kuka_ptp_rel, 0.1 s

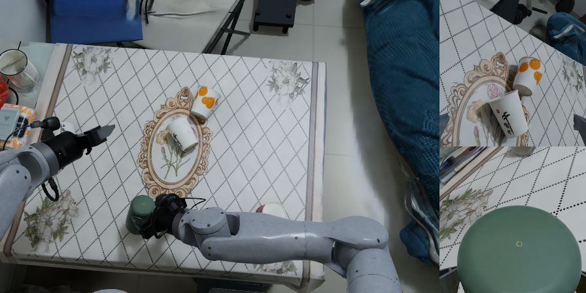R joints -49 -77 -2 -102 85 15 -35, 255 257 109, 26 76 -59, 70 -57 -43, 64. L joints 26 15 -6 -111 -123 28 -7, 407 351 262, 67 -43 -61, 2 -81 59, 82. Camera 92 44 1095, 34 3 -94, 8 -100 0

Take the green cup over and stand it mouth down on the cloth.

R: PTP_REL {A1 0.63, A2 -1.62, A3 -0.73, A4 0.30, A5 -3.16, A6 3.36, A7 -3.66}
R: GRIP(53.1)
L: GRIP(82.2)
